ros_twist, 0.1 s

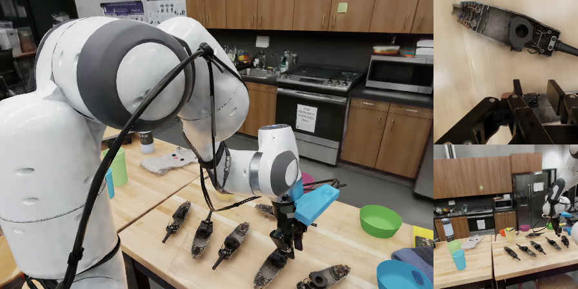R 449 -164 91, -3 -22 -98, -96 27 -4, 34. Camera -125 -305 676, 76 48 -43, 52 -85 -4

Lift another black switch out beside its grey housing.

twist: {linear: {x: -0.013, y: -0.061, z: 0.001}, angular: {x: -0.62, y: 0.00, z: -0.28}}
gripper: {position: 0.034}
